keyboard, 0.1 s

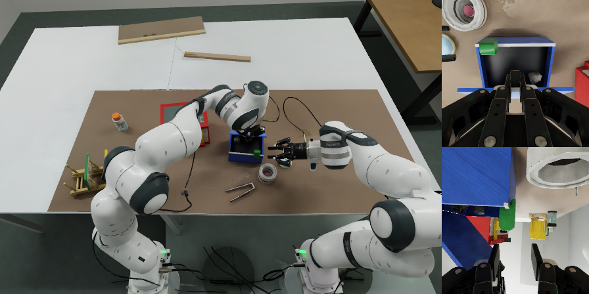R 222 978 552, -91 37 16, -15 5 -99, 42. L 120 929 607, 1 100 8, -99 0 11, 13. Camera 1130, -1 86 51, 100 1 0

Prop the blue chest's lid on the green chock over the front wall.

R> d1 f1 w1 L> f7 s5 i1 x13
